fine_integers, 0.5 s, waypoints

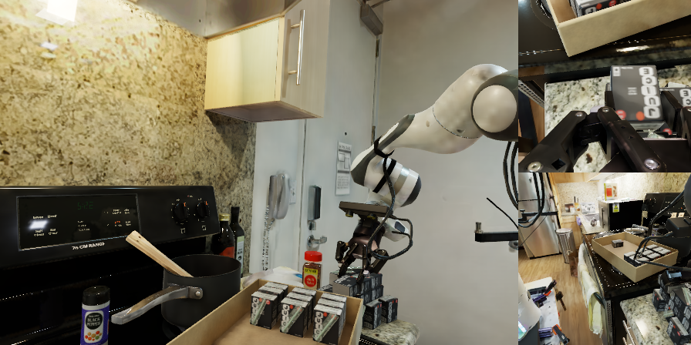R 482 -287 69, 20 63 -75, 95 -31 -1, 48. Camera 330 532 325, 46 -89 0, -89 -46 5
48180,-28700,6863,-21046,-15179,-7856,4796

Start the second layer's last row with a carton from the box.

48459,-29157,6681,-21156,-15248,-7841,3629
